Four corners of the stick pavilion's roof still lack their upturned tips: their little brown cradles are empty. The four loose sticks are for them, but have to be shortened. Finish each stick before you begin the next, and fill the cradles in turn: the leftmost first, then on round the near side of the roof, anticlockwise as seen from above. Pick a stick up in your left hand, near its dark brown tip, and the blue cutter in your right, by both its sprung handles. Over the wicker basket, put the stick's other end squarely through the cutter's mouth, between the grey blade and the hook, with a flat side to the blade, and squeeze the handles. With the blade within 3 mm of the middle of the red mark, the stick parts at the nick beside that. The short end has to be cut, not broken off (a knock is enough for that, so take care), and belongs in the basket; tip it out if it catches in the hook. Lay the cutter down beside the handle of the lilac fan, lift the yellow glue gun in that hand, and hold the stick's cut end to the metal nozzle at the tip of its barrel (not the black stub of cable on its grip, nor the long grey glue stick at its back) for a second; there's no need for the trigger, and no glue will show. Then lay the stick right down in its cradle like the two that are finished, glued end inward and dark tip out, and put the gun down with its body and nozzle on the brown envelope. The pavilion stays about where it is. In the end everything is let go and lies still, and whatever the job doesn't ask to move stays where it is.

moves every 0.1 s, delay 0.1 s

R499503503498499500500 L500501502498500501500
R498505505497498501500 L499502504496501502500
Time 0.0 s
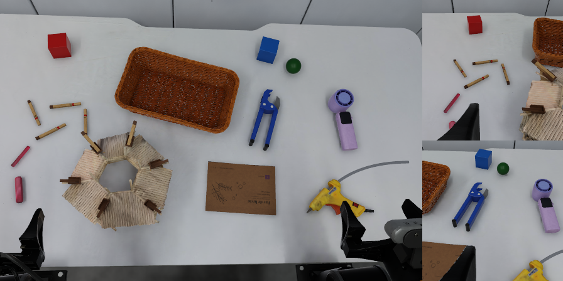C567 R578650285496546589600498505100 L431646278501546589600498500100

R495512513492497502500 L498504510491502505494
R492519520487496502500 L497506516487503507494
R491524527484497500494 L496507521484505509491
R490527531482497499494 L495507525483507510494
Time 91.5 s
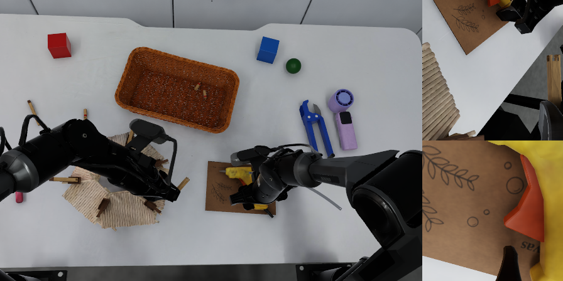C567 R545719299500600500596500529053 L495669294564576489563439452006

R503502500
R502502500
R502501500
hold
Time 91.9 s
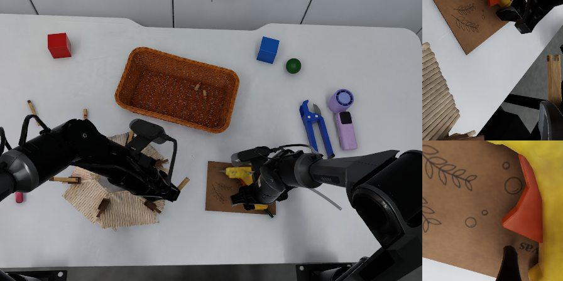C567 R545719299500600501596500529053 L495669294564576489563439452006

hold
hold
hold
hold
R500500500500500500460
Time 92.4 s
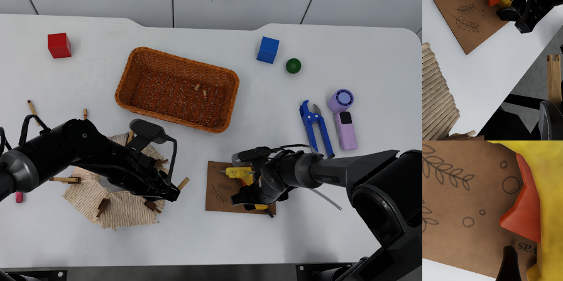C567 R546719299500600501596500529053 L495669294564576489563439452006

R500500500500500500460
R500500500500500500463
R500500500499500500472
R500500500500500500472
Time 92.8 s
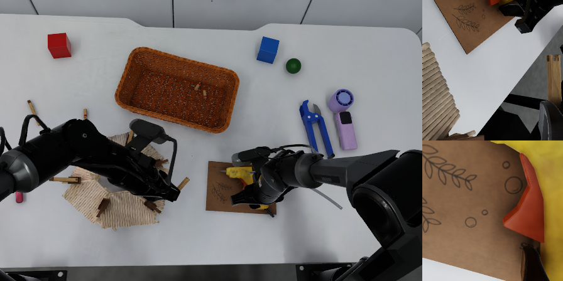C567 R545719299500600501596500529029 L495669294564576489563439452006

R500500500500500500472
R500494500
R500488500
R498474499500498502490
R495462499501497504490
R490452498501493509490
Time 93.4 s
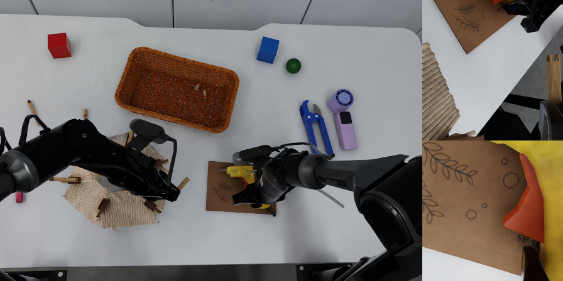C567 R546715299499600501595501531029 L495669294564576489563439452006

R485447498502491512490
R481448496502487515490
R478451495502486517490
R475456493501485517490
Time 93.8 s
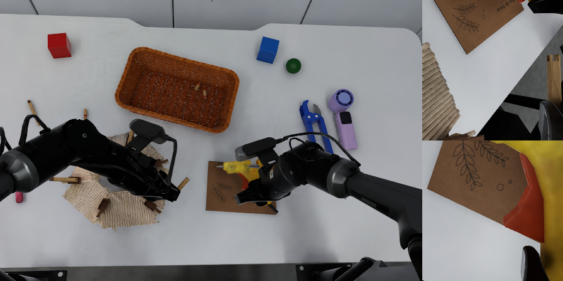C567 R542699297484599502590514542029 L495669294564576489563439452006

R473460493501485516490
R472466493501487514490
R473471493500489511490
R477478496500493508490
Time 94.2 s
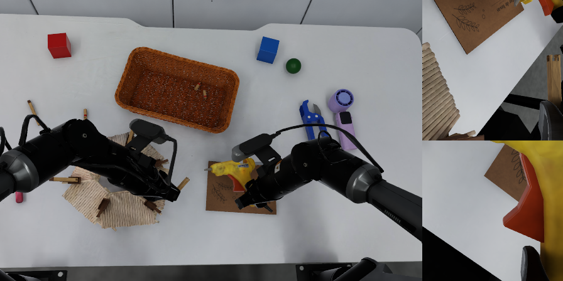C567 R535690294471596498580526554029 L495669294564576489563439452006

R481483497501496505490
R485487498501498504490
R489489499501499503490
R491490501501499503490
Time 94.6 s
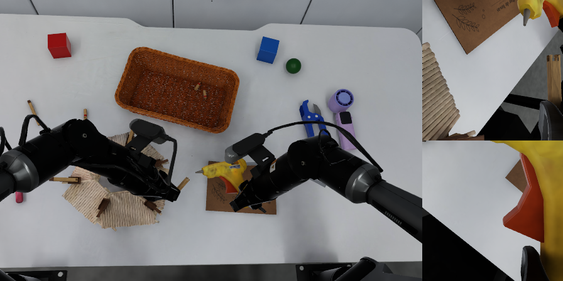C567 R532688293469595496578528556029 L495669294564576489563439452006

R492490501501499503490
R493490501501499503490
R493490501501499503490
R493490501501499503490
R494492500
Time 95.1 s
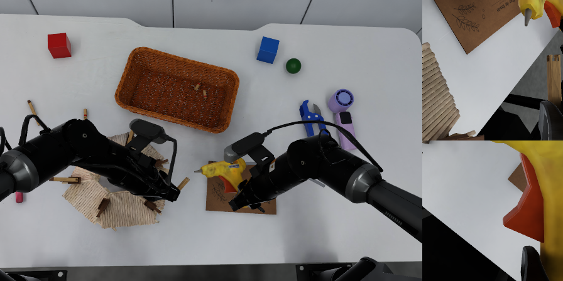C567 R531687293468595496578529556029 L495669294564576489563439452006

R496495500
R498498500
hold
hold
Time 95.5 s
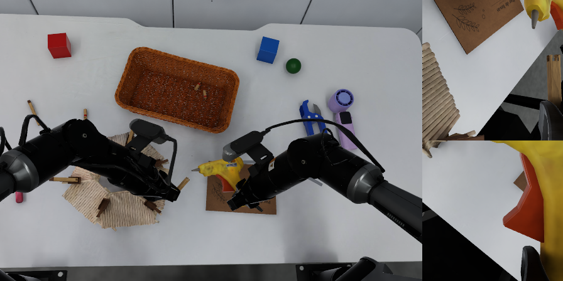C567 R530685293467594497577529557029 L495669294564576489563439452006

hold
L500502502
L499504504
L500505506
L500507508
L501509509
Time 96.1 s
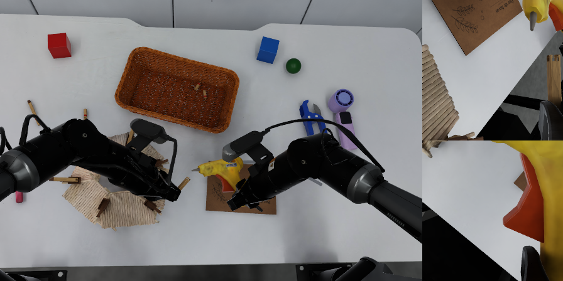C567 R530685293467594497577529557029 L496669294565575489563439452006

L500508508
L501507507
L501506507
L501505506
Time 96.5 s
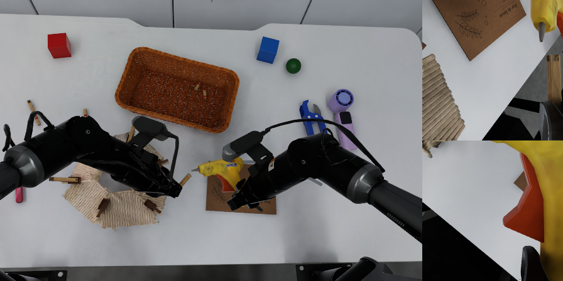C567 R530685293467594497577529557029 L496670296565575490563439452006

L500505504
L499504503
L499505503
L499505503
L498505502
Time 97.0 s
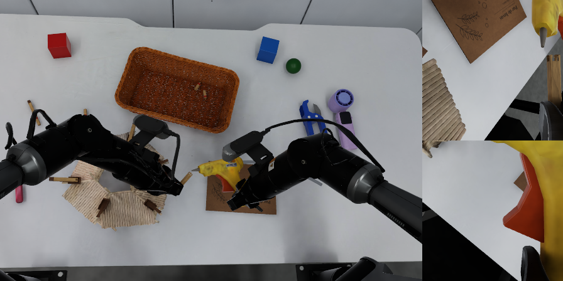C567 R530685293467594497577529557029 L497670297565576489563439452006

L499503502
L499502501
hold
hold
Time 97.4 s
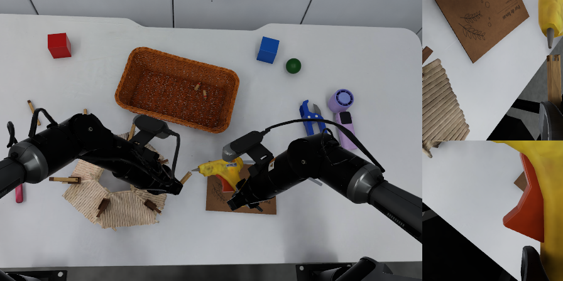C567 R530685293467594497577529557029 L496671297564576489564439452006

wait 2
L501500501
hold
L503500503
L504500504
L503500504
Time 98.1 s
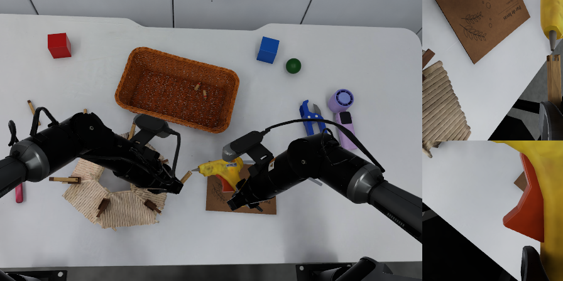C567 R530685293467594497577529557029 L497671298564576489564439452006

L503500503
L502500503
L501500502
L501499502
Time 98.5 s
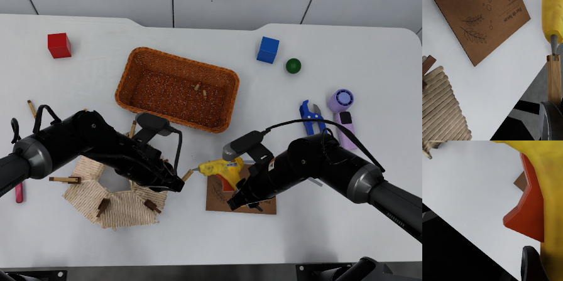C567 R530685293467594497577529556029 L497672299564576489564439452006

hold
L501499501
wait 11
R504502500 L497499498
R507503501 L494498495501500500494
R515510503500501497490 L483495489503497503494
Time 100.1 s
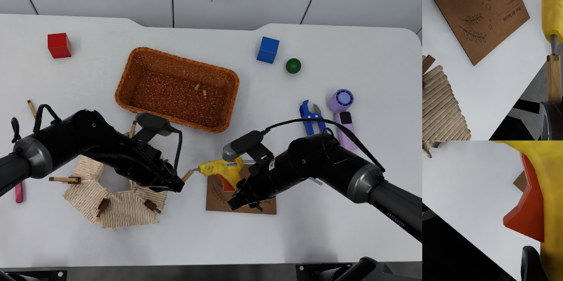C567 R530685294466594497576529559029 L497671299564576488563439452006

R522518505499503494490 L471492482505495506494
R528528506498506489490 L461492479506493510494
R529535509499507485490 L456496478506492512494
R527535510500508485490 L458499480506492512494
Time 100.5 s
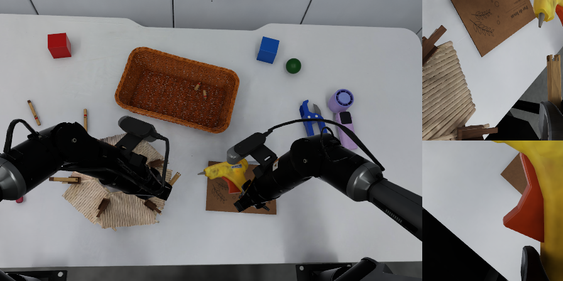C567 R536691295474596496576523561029 L488667294559580499571447453006

R525537510501508485490 L458504479506491513494
R523539509501508485490 L457508479507491513494
R521538508501507486490 L458511480507491513494
R517533506501507488490 L459515482506491513494
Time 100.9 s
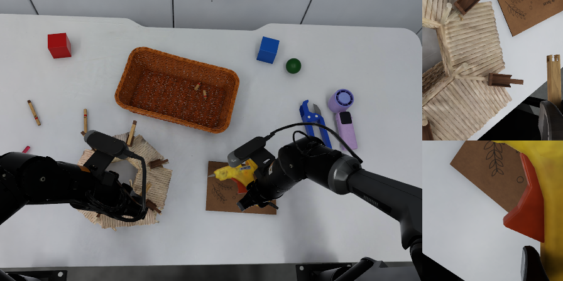C567 R543702297490599498581510558029 L476666287548587511581460458006

R513528504501507491490 L463518485506492512494
R511523503501506494490 L467518487505493511494
R510520502501506495490 L473516490505495509494
R508514501501505496490 L481512493503497506494
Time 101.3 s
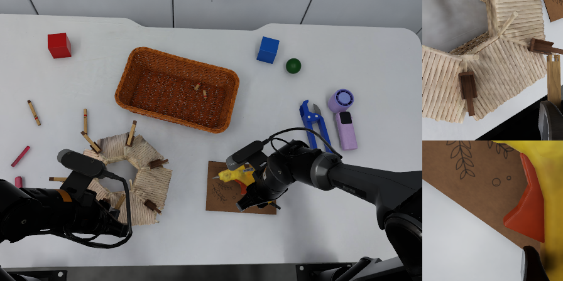C567 R546709299497600500582503557029 L466670283537591519589471464006

R506511500500505498490 L484512494502498506494
R505509499500505498490 L486512495502499507494
R506509499500505499490 L486513495502499507494
R506508498500505499490 L486512496502499507494
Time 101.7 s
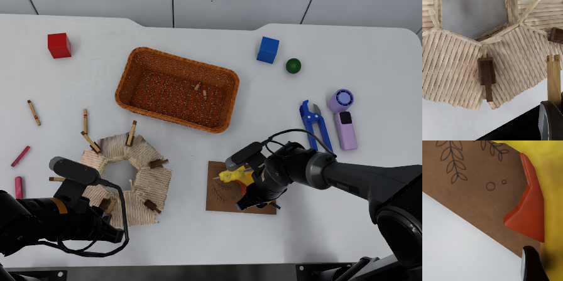C567 R546711299498600500582501557029 L463672282532592522591477466006

R506508498499505499490 L486512495501499507494
R506508499499505498490 L487511495501499506494
R506507499500505498490 L488512496501499507494
R505506500500506499490 L489512497500500508494
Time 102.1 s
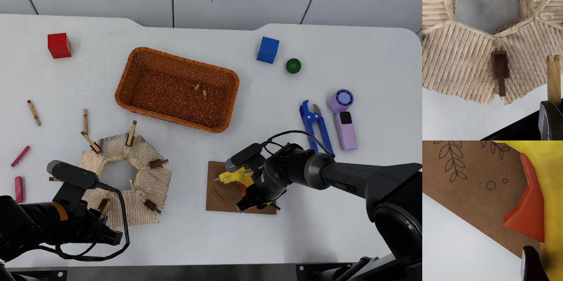C567 R546712299499600500582501558029 L462674282528593524592481467006

R505505500500505499490 L490510498500500507494
R505505499500505499490 L491509497499501505494
R505505499500505499490 L492508497499501504494
R505504499500505499490 L492508496499501504494
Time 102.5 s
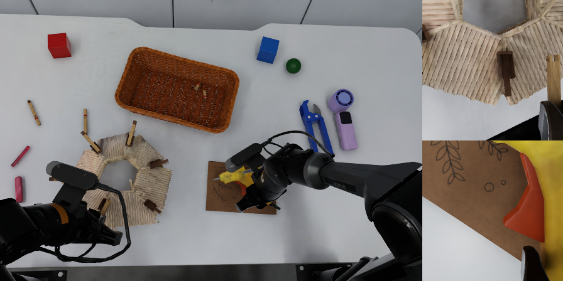C567 R546712299499600500582501557029 L461674282526593525593483467006

R504502499500503499490 L492508496499501504494
R502501500 L492508496499501504494
L493507497499501504494
L495504498
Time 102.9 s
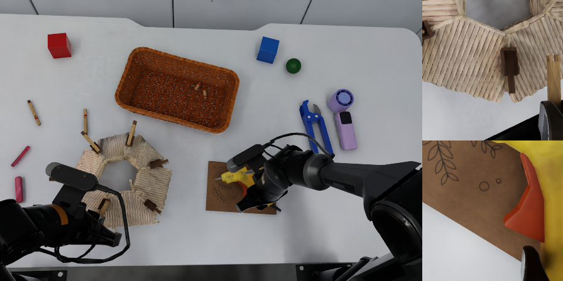C567 R547713299500600500584500554029 L460675281524594524593485467006

L498502499
hold
hold
hold
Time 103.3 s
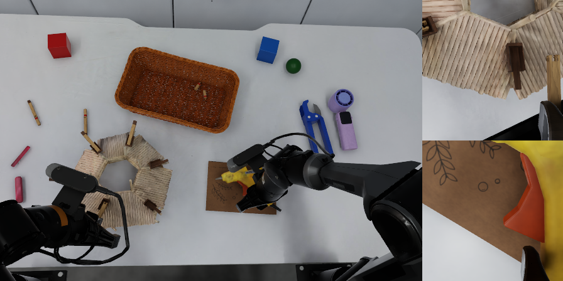C567 R547713299500600500584500554029 L459676281523594524593486467006

hold
L499503501499500502494
L497505503498499503494
L494509506496499506494
L493510509495499508494
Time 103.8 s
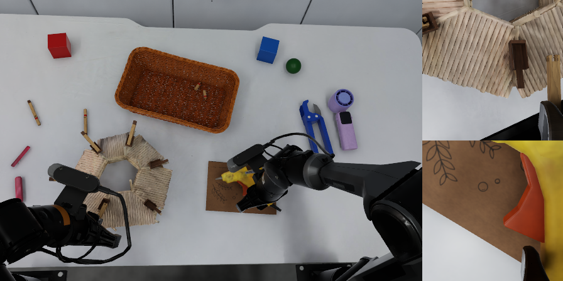C567 R547713299500600500584500554029 L459678281520596522594488467006

L495506508496500505494
L499503507498500503494
L501502506498500503494
L502503505497499504494
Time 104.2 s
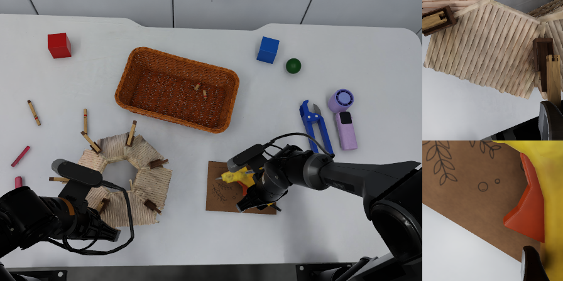C567 R547713299500600500584500554029 L456681283512598517595494468006

L503504505496499504494
L502502504497499502494
L502502504498499502494
L502503503497499503494
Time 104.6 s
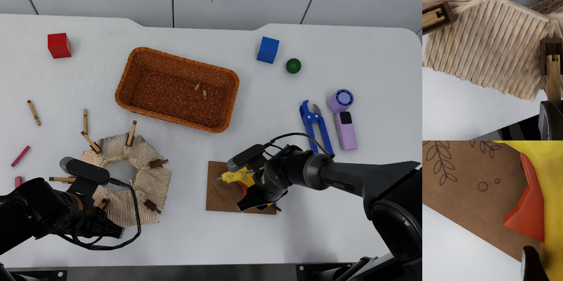C567 R547713299500600500584500554029 L456684283507599511595497469006

L503502504497499502494
L502502505498499502494
L502502505
L502502505499499501494
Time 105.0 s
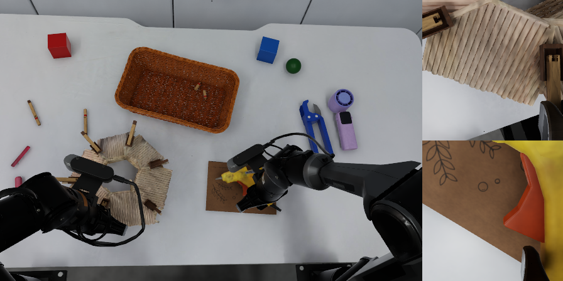C567 R547713299500600500584500554029 L457684284505599509595498469006

L501501504
L501501504
L501501503
L501501503
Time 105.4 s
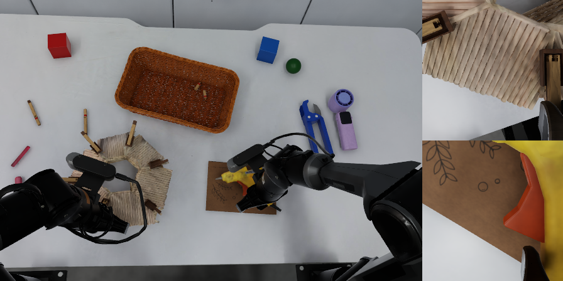C567 R547713299500600500584500554029 L458684285504600508595499469006

L501501503
L501501502
hold
hold
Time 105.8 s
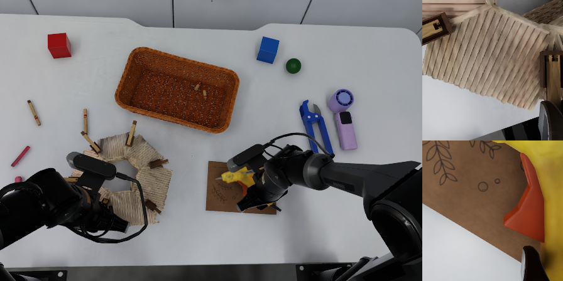C567 R547713299500600500584500554029 L458684285504600508595499469006

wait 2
L501500502500500500516
L501500502500500500516
L501500502500500500512
L501498502
L502498502
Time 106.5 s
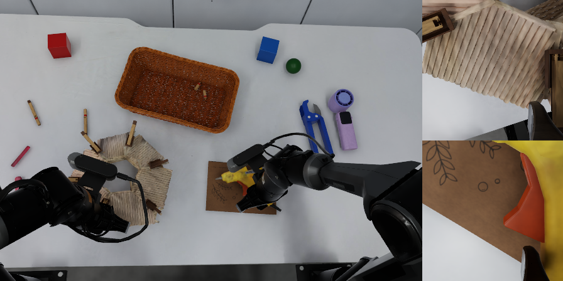C567 R547713299500600500584500554029 L457686285502600506595500470022

L502498502
L502498502
R500502500 L501495502
R500503500 L501492501
R500506500 L500486499
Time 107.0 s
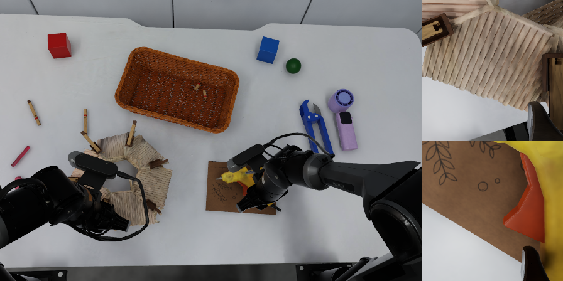C567 R547713299500600500584500554029 L458685286503600508595499470022

R500507500 L498481497
R500508500 L497480495
R501507499 L496483494
R501507499 L497486493
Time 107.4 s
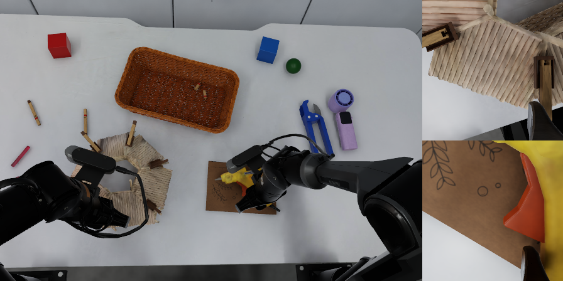C567 R547715299500600500584500554029 L458679286503600509596500471022

R501506499 L497488493
R500507499 L498489493
R501507499 L498490493
R501506499 L499491494
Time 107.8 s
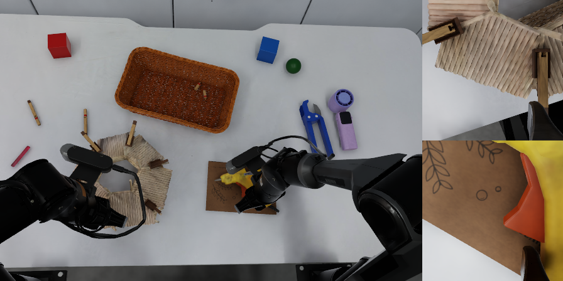C567 R547718299500600501584500554029 L457676286503600509596500470022

R501505499 L499494495
R501505499 L499496495
R501504499 L499498495
R501502498 L500498495
